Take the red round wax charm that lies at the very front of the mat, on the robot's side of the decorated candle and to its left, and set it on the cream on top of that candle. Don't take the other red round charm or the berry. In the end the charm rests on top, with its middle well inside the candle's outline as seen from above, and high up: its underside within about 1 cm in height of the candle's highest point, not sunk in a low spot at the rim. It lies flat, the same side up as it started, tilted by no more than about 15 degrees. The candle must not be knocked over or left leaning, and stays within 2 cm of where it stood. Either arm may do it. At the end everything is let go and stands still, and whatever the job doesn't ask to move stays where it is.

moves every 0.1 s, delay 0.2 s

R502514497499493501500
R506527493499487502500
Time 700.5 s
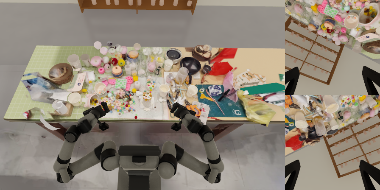C560 R559723357500565576411465530089e598750267 L438720356502563578413539471089e396749269

R508526493498490503500
R508525495498492503500
R505530497499489503500e491519493
R505529497498490503500e491519495
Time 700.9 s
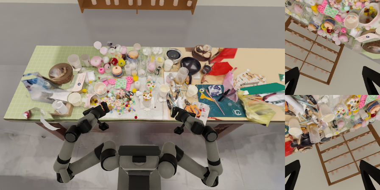C560 R559733355485567573408464514089e596755264 L438720356502563578413539471089e396749269

R502526499500491502500
R499529502500490501500
R499535503498489502500
R496532505499490502500
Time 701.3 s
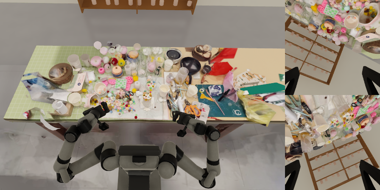C560 R560746355472569567408461501089e593761263 L438720356502563578413539471089e396749269

R494531507500492502500
R493530508499492502500
R496517505500495501500
R494516508500497500495
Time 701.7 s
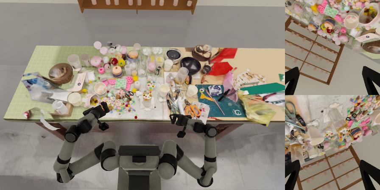C560 R557761357460570559410458489089e592767265 L438720356502563578413539471089e396749269

R490522511500496501495
R488530513499495501500
R494514508e498506505
R491513509500498500500e500502505
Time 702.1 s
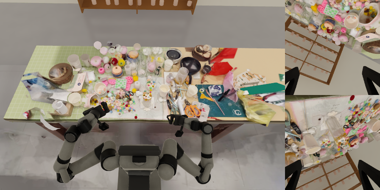C560 R554770360457571556411458485084e591771269 L438720356502563578413539471089e396749269

R488522513498498499500
R483528515497497500500
R491511513
R489511513500501500491
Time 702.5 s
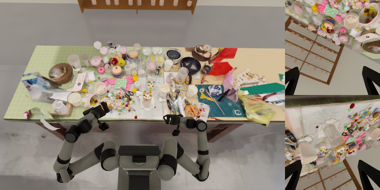C560 R549780364454573550411458481084e590773272 L438720356502563578413539471089e396749269

R485517516499501499491e503499509
R480523517498500499500e504499512
R490512512
R488511511499501498500
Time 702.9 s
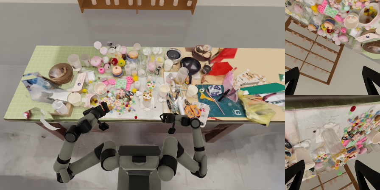C560 R543788369454575548411458481075e589775277 L438720356502563578413539471089e396749269

R483516516498501497500
R477522516497501496500
R491510514499502497500
R490510513499502496492
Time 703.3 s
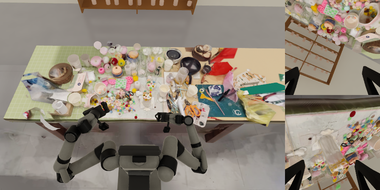C560 R533796373456578544410459482075e590775283 L438720356502563578413539471089e396749269

R484516516497503495492e492506522
R476520516496503495495e486510525
R489508516500503497500
R487507515499503497500
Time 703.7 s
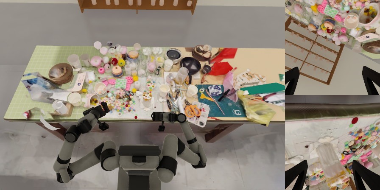C560 R527803376461583540408464484067e590775289 L438720356502563578413539471089e396749269

R481514515497504494500
R472517515495503494500
R485507515498503497500
R485505515498504496491e482508518
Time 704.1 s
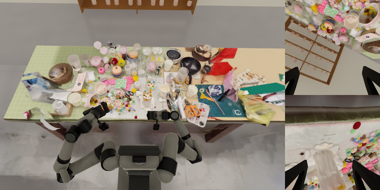C560 R517811380468588535405471488067e584777298 L438720356502563578413539471089e396749269

R479512513496505493491e477508522
R468516511494503493500
R481507511498503496500
R482505512498504495500
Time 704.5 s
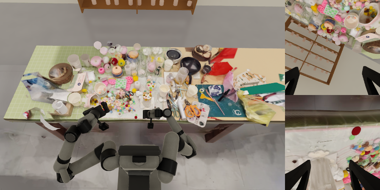C560 R509817382477593529403479492057e577779306 L438720356502563578413539471089e396749269

R476511509495504492500e482494527
R470512507494503493500e481490531
R482503510497503495500
R487502510498503495500
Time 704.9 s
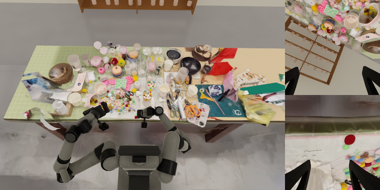C560 R499823383486597522401487496057e571778315 L438720356502563578413539471089e396749269

R485504505497502495500e490488520
R483504502496501496500e493485521
R490500506498502497500
R492499507499503498500
